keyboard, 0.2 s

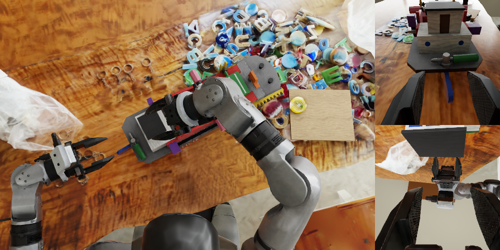R -72 657 154, -74 65 -16, 29 10 -95, 47. L -184 741 116, 89 21 41, 41 2 -91, 40. Camera 846, 0 97 23, 100 0 0

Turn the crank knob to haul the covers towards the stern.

R> d4 r5 s1 k2 e3 j4 x3
